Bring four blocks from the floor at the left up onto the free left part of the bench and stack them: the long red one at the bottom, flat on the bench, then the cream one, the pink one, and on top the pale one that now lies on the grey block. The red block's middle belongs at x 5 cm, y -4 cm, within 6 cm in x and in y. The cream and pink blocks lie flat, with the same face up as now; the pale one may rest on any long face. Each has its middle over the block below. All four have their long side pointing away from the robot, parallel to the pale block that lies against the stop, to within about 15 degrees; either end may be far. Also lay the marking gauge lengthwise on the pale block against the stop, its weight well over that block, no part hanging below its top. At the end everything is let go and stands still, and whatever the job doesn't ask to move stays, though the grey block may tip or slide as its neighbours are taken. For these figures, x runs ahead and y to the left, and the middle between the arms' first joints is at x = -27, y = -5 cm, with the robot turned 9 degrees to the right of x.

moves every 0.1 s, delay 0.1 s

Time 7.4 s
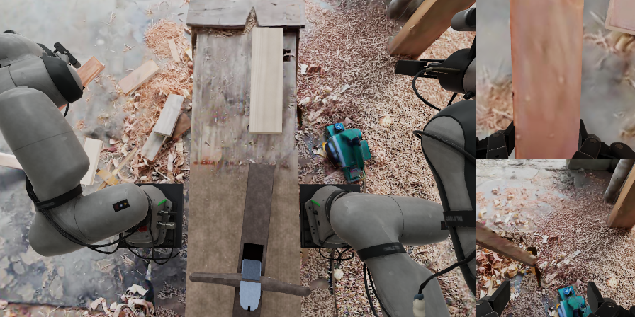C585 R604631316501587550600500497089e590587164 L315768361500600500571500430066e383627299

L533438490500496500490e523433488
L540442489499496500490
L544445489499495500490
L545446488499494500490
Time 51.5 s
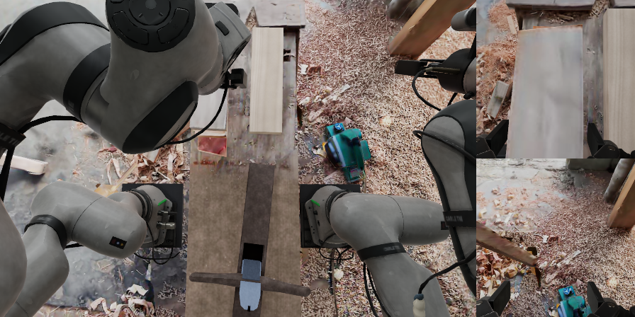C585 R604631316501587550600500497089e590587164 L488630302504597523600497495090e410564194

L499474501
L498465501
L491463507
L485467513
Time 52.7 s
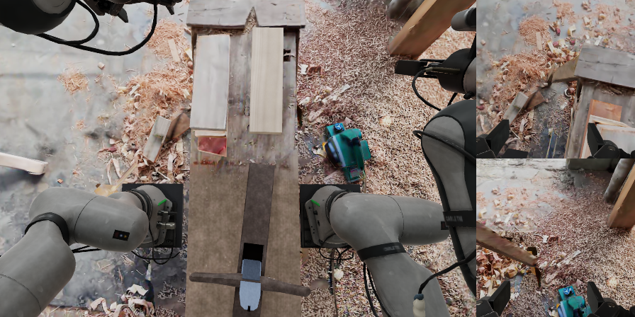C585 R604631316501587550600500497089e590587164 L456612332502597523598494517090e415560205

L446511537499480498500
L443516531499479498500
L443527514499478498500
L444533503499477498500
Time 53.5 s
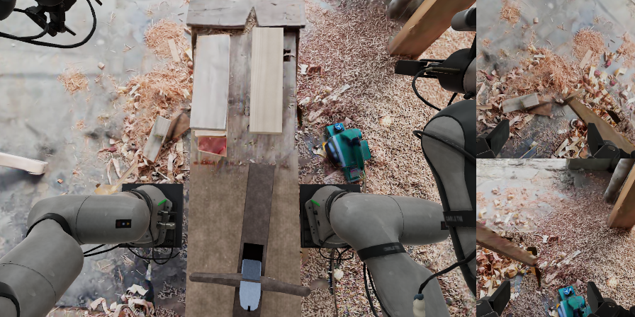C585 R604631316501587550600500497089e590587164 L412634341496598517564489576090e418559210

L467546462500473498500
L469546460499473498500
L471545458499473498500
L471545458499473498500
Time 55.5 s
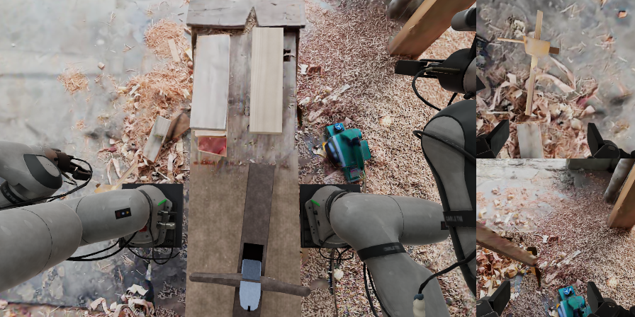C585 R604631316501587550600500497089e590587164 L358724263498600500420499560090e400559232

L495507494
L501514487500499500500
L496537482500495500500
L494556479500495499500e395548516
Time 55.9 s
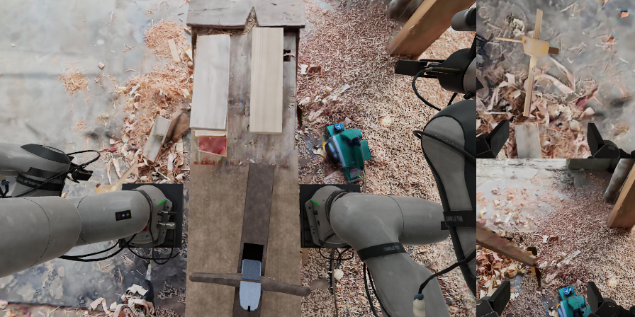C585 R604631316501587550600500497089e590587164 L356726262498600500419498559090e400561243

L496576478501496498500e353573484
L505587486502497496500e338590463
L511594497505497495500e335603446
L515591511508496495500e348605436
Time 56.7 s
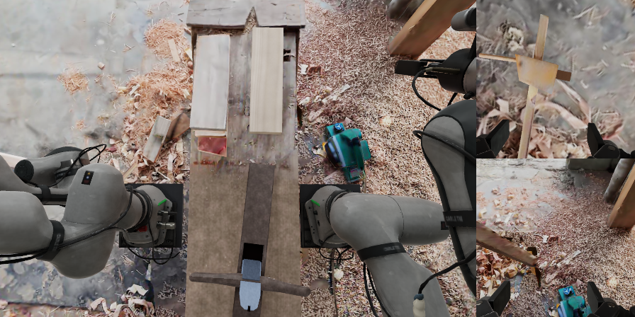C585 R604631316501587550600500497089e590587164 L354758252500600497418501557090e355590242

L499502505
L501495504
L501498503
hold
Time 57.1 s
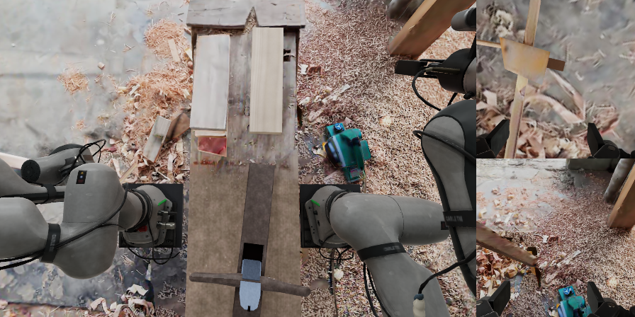C585 R604631316501587550600500497089e590587164 L354761255499600500417499556090e348598236

hold
hold
hold
hold
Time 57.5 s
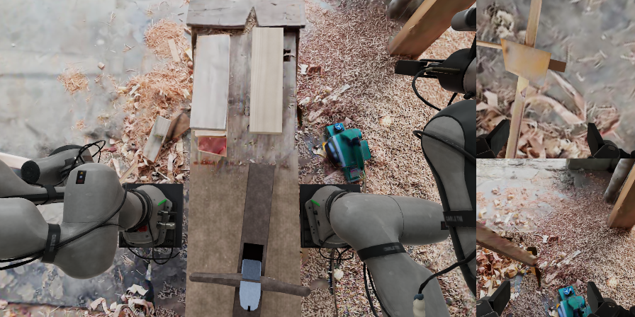C585 R604631316501587550600500497089e590587164 L354761255500600500417500556090e348598235

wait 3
L498500495501501499500
L497499489502502498500
L494499477506504494500
L493497470509505490500
L492499465511507487500
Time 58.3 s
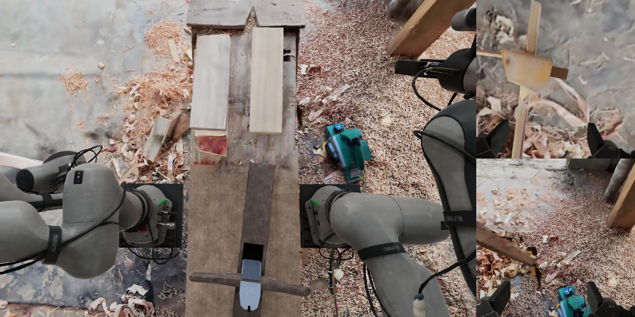C585 R604631316501587550600500497089e590587164 L353762249505600505419501559090e349596230

L491500467511508486500
L493503475508506489500
L494504479506504492500
L498503487503503496500
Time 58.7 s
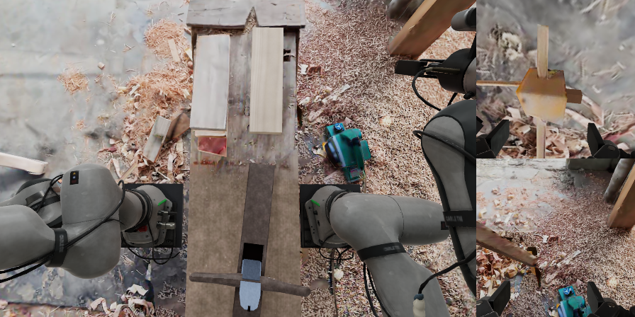C585 R604631316501587550600500497089e590587164 L350762237523596518425506566090e353590221

L498502490502502497500
L498500496
hold
hold
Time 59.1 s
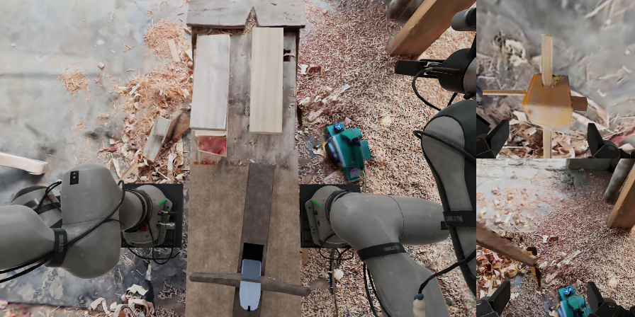C585 R604631316501587550600500497089e590587164 L349763234526594520427506568090e353590219

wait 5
L501503501
L502505501
L502506501
L501507501
L500508501
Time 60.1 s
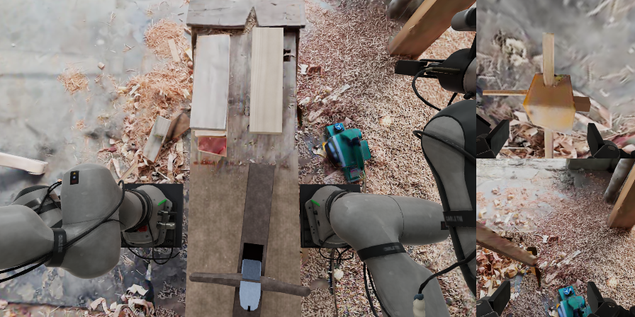C585 R604631316501587550600500497089e590587164 L350764234527594519427507568090e352592219

L500507501
L500508502
L501507502
L501507502
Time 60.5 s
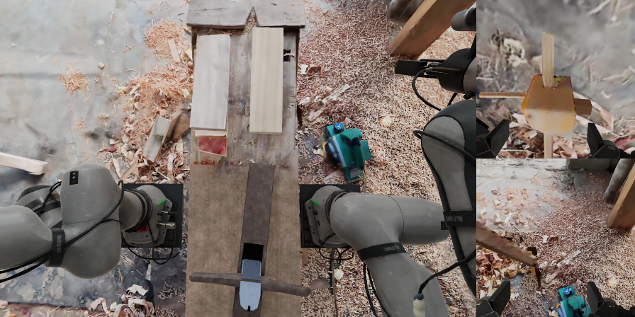C585 R604631316501587550600500497089e590587164 L351766234527594519427507568090e351594219

L501508502
L500508502
L500507502
L500507501
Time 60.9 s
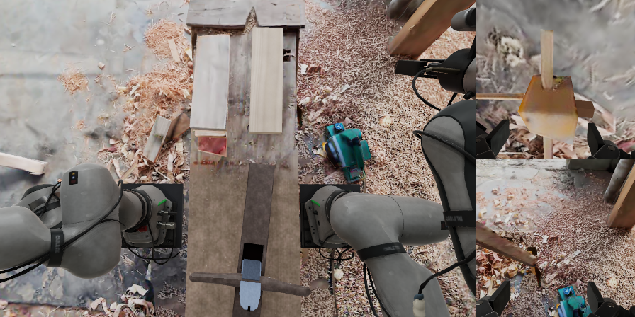C585 R604631316501587550600500497089e590587164 L351769234527594519427507568090e349597218

L500507502
L501508502
L500507502
L500506502
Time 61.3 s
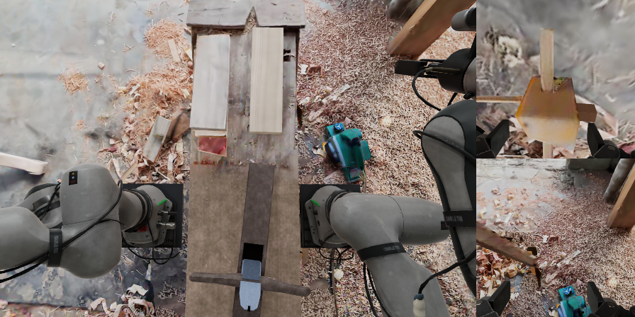C585 R604631316501587550600500497089e590587164 L352771235527594519427507568090e348599217

L499504502500499501460
L500503501500499501460
L499501501500499500460
L500500500500500500460
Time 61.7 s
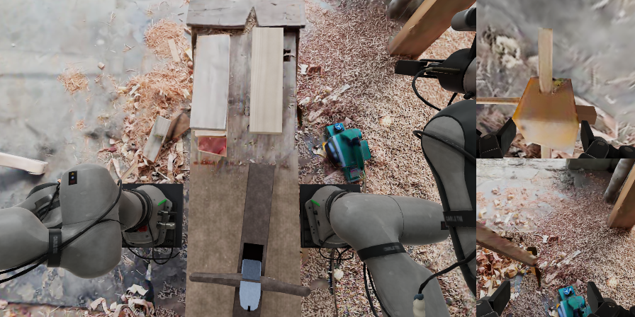C585 R604631316501587550600500497089e590587164 L352772235526595519427506568072e347600217

L499500501500500500460
L499500500500500500460
L499500500500500500460
L499500500500500500460
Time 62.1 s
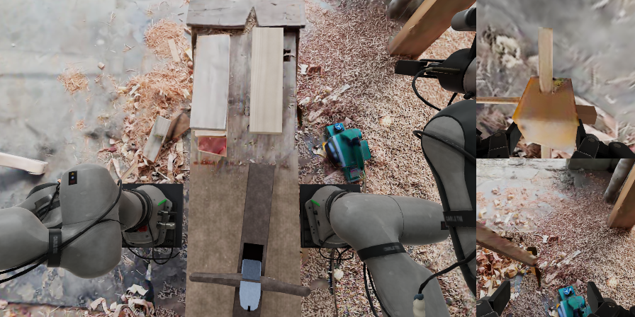C585 R604631316501587550600500497089e590587164 L352772235526595519427506568064e347600217

L500495500
L500490500
L501478500
L502471500
L502461502
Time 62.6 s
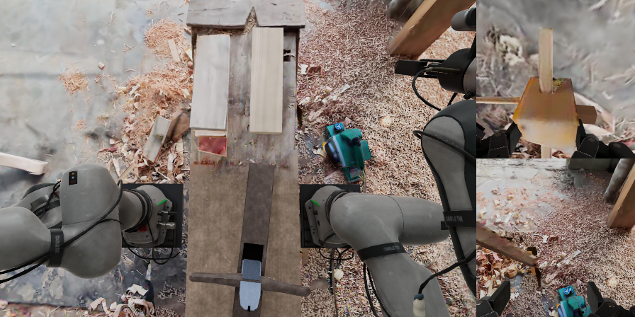C585 R604631316501587550600500497089e590587164 L352767235526595519427506568064e351595218

L502456504
L503447511
L504442517500501500490
L505440528500506500490
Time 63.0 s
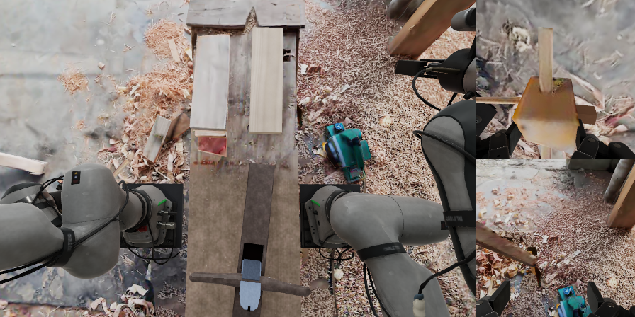C585 R604631316501587550600500497089e590587164 L351748238526595520427506568064e366577224

L505441533500509500490
L505444538501511500490
L505445538501512501490
L509446538501514502490
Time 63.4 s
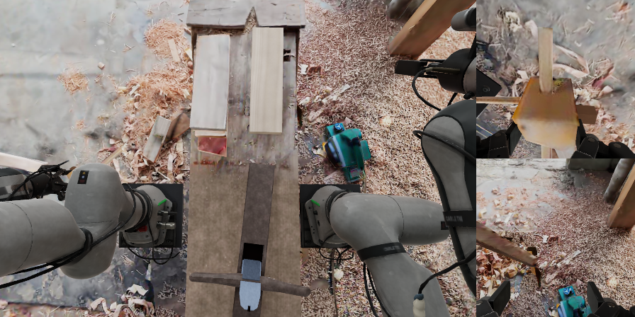C585 R604631316501587550600500497089e590587164 L352724253527595518437503578064e393562232

L511445538501515502490
L516445536501516501490
L518446534501517501490
L522446533501518502490e555503483
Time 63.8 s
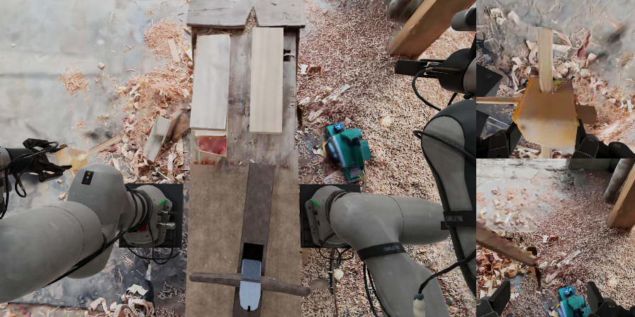C585 R604631316501587550600500497089e590587164 L357702269528595514457500590064e420557232

L524446531502519502490e549506478
L527447529502520502490
L527448529502521502490
L530448529502521503490
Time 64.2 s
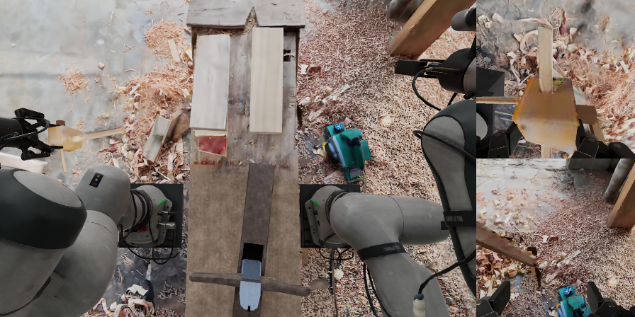C585 R604631316501587550600500497089e590587164 L367679283528596509485495599064e440560225

L531448528502521503490
L532449526502522502490
L532450526501523502490
L532450526501523503490
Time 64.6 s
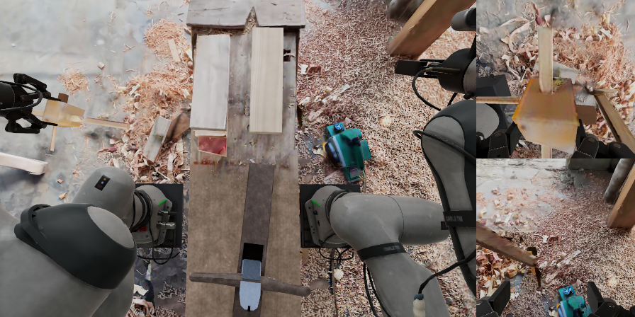C585 R604631316501587550600500497089e590587164 L381658296526596504519491598064e449564217

L533449526502523504490
L534450525502523503490
L534451524502522503490e489497493
L534452525502522503490e484494497
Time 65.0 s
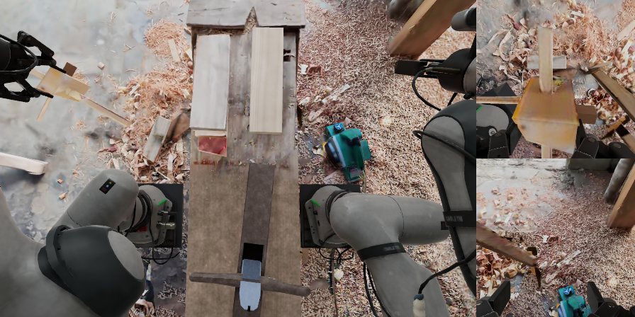C585 R604631316501587550600500497089e590587164 L396637307522598500552488585064e449564212

L535452526502523503490
L538454525501522503490
L540455524501522503490
L545459522501521503490
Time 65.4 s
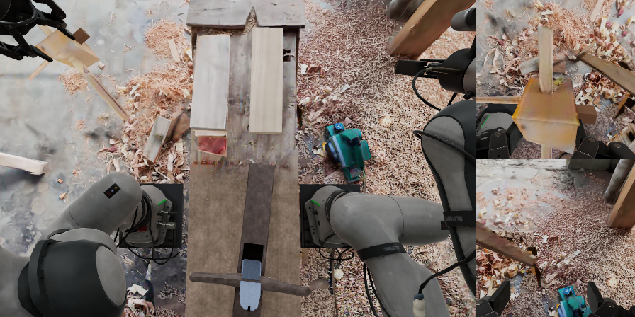C585 R604631316501587550600500497089e590587164 L412617318518598497578488561064e444562212

L546461521502520503490
L550466519502520503490
L553469517501520503490
L556475513501518503490
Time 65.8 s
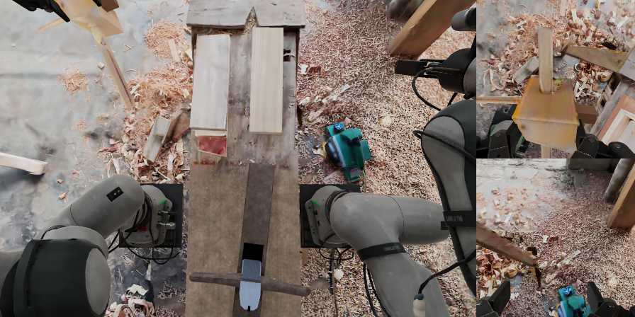C585 R604631316501587550600500497089e590587164 L434602326513599496594489533064e440560217

L558478513502517503490
L560485509502516503490
L563489506501515503490
L563495504501513503490
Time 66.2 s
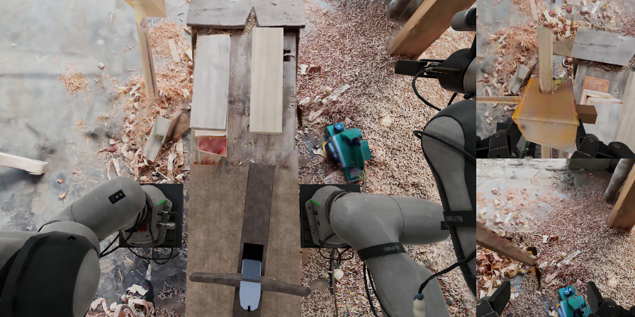C585 R604631316501587550600500497089e590587164 L460594330509600496599492507064e437559223

L563498503501513503490
L564500502502511502490
L564501502502509502490
L560501502501506501490
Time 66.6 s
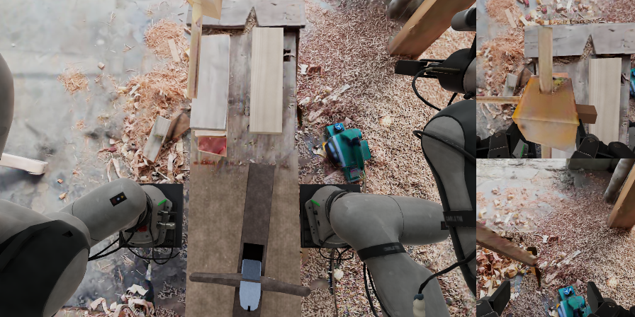C585 R604631316501587550600500497089e590587164 L488593330505600497599495488064e434559234

L558501502500503501490
L552504504
L548508503e507518550
L536518501e512511522
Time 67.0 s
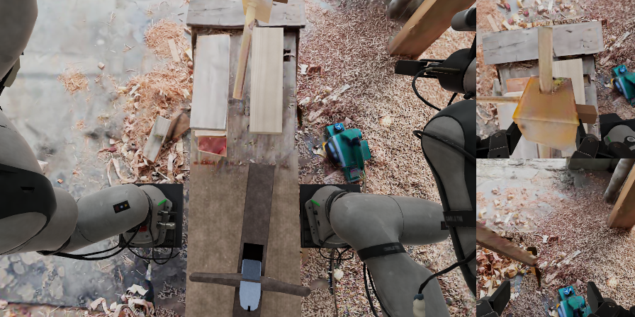C585 R604631316501587550600500497089e590587164 L512596330505600496598495482064e429563254

L526525501
L512534504
L506538506
L501533503
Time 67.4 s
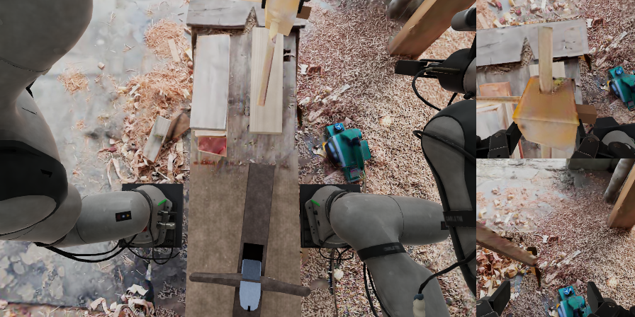C585 R604631316501587550600500497089e590587164 L522607330504600496598496483064e432565259

L498527501
L498521501
L498518502
L499511503
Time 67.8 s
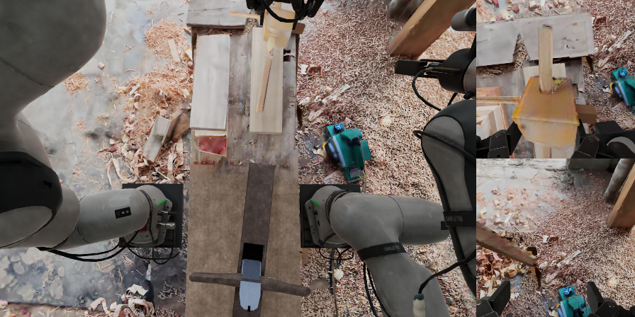C585 R604631316501587550600500497089e590587164 L522618330504600496598496483064e431563256

L498507502
L498503502
L498501502
L499500502
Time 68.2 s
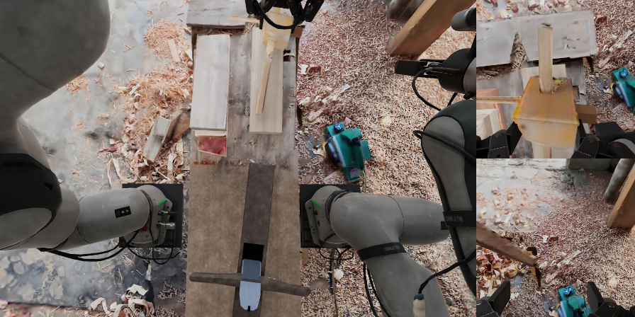C585 R604631316501587550600500497089e590587164 L522621330504600497598496483064e431563256

L499500502
L499500502
L498500502
L499500502
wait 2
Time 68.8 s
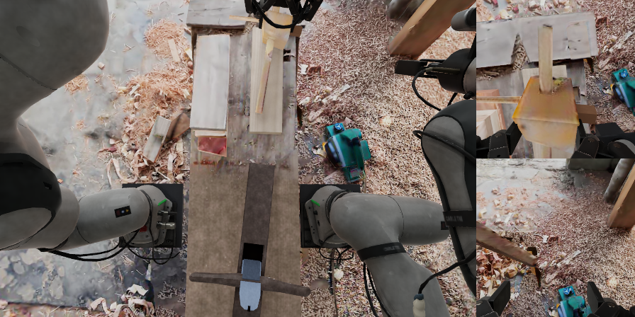C585 R604631316501587550600500497089e590587164 L522620330504600497598496483064e430563256

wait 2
L500500500500500500526
L500500500500500500526
L500500500500500500526
L500499500500500500519
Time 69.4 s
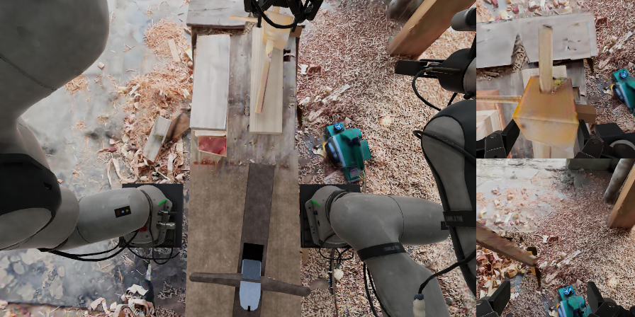C585 R604631316501587550600500497089e590587164 L522620331504600497598496483075e431563256

L500494500500500500510
L500488500
L499475499
L499467499
